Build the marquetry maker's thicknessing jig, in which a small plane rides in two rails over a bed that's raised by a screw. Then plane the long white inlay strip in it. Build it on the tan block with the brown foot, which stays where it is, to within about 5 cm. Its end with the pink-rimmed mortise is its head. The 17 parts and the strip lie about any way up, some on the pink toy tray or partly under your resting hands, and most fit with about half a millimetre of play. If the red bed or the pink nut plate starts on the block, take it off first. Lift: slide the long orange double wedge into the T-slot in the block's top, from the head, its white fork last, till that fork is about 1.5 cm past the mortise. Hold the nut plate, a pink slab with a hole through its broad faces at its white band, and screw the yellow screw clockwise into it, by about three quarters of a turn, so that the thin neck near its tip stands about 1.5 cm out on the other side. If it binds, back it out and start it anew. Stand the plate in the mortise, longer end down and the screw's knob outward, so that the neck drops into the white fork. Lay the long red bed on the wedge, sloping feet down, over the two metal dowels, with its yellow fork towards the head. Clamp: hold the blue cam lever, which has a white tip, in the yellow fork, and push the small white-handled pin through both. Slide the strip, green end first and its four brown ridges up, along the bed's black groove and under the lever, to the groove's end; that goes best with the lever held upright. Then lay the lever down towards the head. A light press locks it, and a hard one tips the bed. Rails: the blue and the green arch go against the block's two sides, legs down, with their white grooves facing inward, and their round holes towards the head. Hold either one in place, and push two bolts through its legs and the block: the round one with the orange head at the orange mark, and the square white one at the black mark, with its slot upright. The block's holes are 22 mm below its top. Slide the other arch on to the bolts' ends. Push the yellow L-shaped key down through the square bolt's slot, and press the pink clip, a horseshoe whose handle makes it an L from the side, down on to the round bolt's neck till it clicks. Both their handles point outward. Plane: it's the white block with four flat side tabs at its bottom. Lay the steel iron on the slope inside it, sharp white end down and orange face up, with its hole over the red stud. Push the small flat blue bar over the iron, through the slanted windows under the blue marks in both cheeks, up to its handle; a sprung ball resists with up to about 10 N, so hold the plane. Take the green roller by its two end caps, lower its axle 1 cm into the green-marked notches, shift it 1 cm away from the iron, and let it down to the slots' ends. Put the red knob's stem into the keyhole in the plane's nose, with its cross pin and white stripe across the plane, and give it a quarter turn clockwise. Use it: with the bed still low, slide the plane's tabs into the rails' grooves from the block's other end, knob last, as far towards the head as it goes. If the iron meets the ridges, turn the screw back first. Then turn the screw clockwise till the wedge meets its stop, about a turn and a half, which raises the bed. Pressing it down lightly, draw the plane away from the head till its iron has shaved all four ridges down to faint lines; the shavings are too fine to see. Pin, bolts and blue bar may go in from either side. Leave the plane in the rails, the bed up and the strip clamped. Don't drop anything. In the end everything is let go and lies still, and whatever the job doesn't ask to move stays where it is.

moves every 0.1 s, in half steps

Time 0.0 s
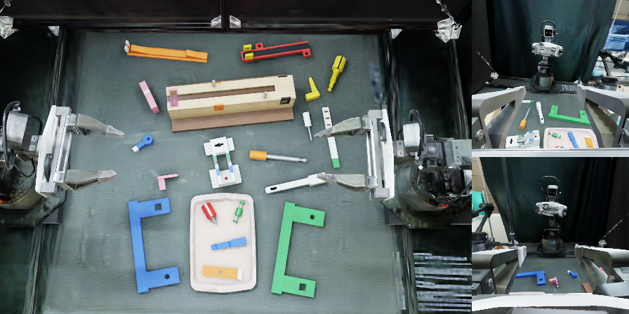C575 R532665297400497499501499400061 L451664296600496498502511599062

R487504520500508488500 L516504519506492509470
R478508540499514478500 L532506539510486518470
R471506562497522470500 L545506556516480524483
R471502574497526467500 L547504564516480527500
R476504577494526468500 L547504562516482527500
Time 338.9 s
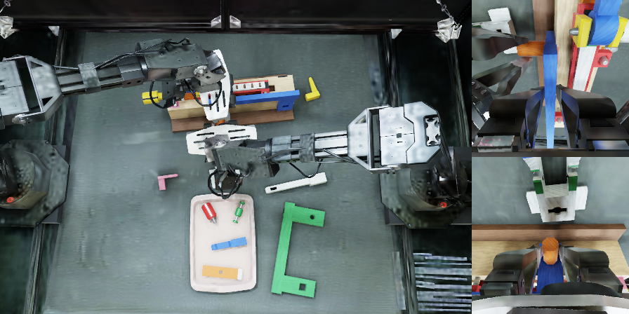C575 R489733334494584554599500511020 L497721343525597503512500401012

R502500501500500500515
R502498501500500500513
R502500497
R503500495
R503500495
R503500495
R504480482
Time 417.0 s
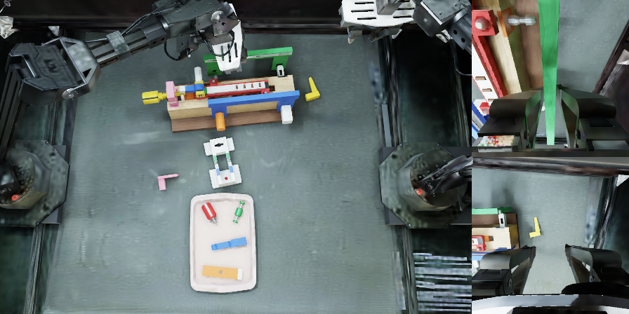C575 R562690367493599511401494491036 L503723372526596505511502401012

L504500482
L505496480498498499490
L504496482
L502498482
L502496485500502500490
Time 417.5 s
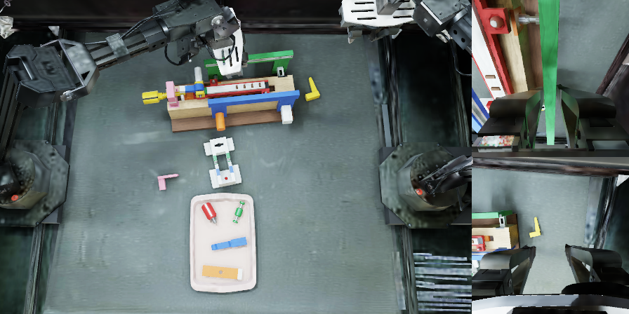C575 R562690367493599511401494491036 L504723369526596505513502401012

L502498489
L504498490
L502498492
L502498492
L502498492
L502498492
L501498494
L502498497
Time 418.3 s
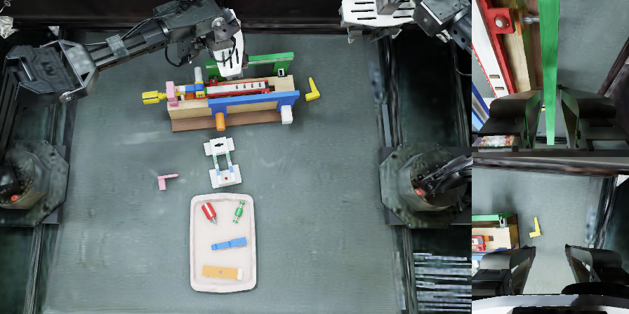C575 R562690367493599511401494491036 L504722368526596505512502401012

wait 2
L500498496
L501496491503502499490
L502498489
L503498488
L502498489
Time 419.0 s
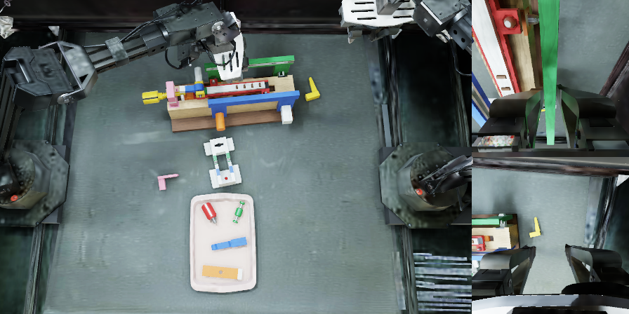C575 R562690367493599511401494491036 L504722366526596505511503401012

L503498488500496500490
L503498488
L503498488500500500490
L503498488
L503496488
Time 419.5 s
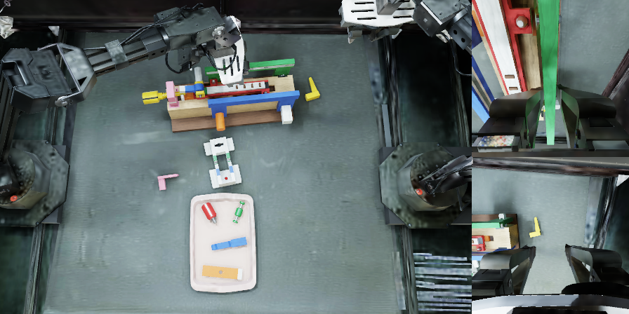C575 R562690367493599511401494491036 L504722364526596506511503401012

L502498485
L501498487
L502498489
L500498496
L500498500
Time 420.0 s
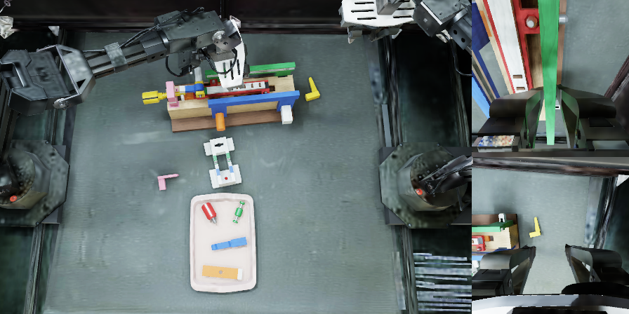C575 R562690367493599511401494491036 L504722362526596506511503401012

L500498504
hold
L500498504
L500498504
L500498504
L500498504
L500498504
L500498504
L500498504
L500498504
L500498504
L500498504
L500498504
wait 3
L502498501500500500515
L502498501500500500515
L501500503500500500512
hold
L497504501
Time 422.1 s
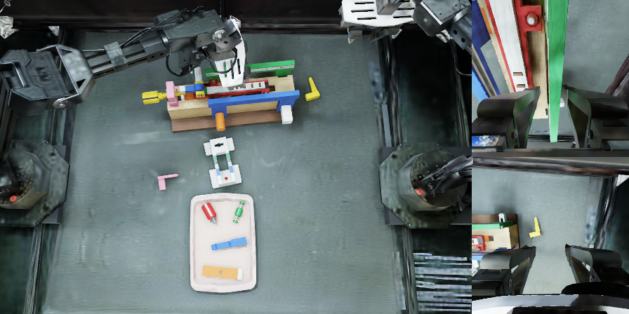C575 R562690367493599511401494491036 L505722362527596506511503401025

L497504501
hold
R489508498494514501494 L496480502
R480518497492528502494 L493458500
R470526496489538503500 L480440506502504501500
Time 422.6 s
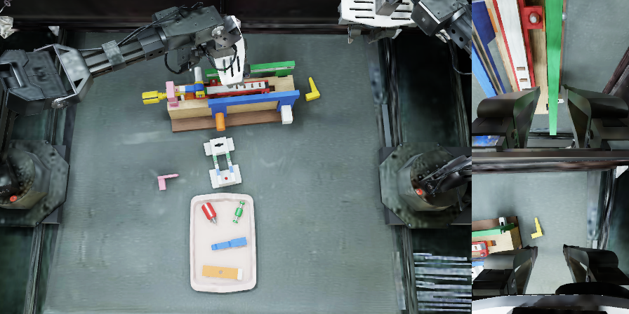C575 R562691367494599509400493503031 L504717362526596505511503401025

R463532496489540503500 L468438513503506502500
R465532495489534503500 L451446526507512504500
R468532494490530501500 L437456534507518507500
R473530495491526499500 L432468533508518510500
R474532493491526499500 L425478531507518511500
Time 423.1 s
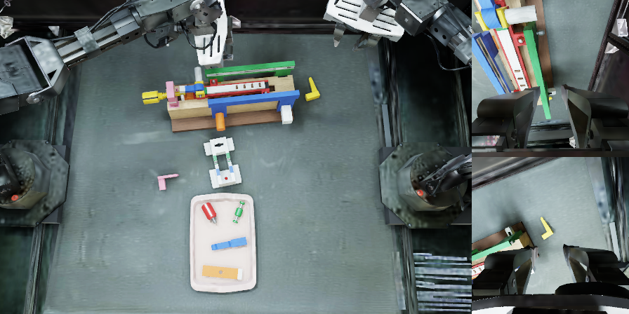C575 R556697366494600504405493531031 L494704367526596507499508400025

R475534491491528499500 L421482524507520511500
R476532493491526499500 L428484521505520510500
R476538490491526499500 L426486520507520511500
R477542488490530496500 L421488517506522513500
R479538489492526498500 L429492515504518512500
